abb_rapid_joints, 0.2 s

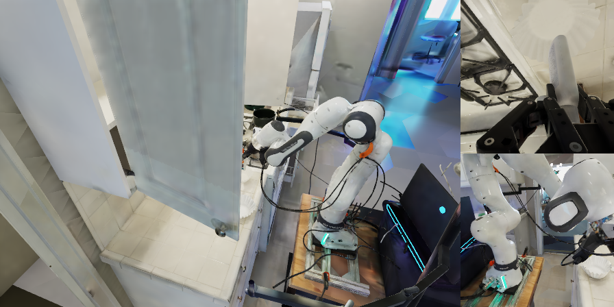R joints -13 -13 -10 -154 -13 176 11, 507 -182 170, 53 -19 -83, 34 94 -1, 27. Camera 230 888 1041, 25 -75 -61, -95 -31 0
MoveAbsJ [-12.7,-12.8,-9.5,-153.9,-13.2,176.1,10.6], vmax, fine, tool0;
g_MoveTo 26.7;

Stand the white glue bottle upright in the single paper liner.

MoveAbsJ [-12.5,-11.2,-9.7,-153.1,-12.7,175.5,11.2], vmax, fine, tool0;
g_MoveTo 0.0;
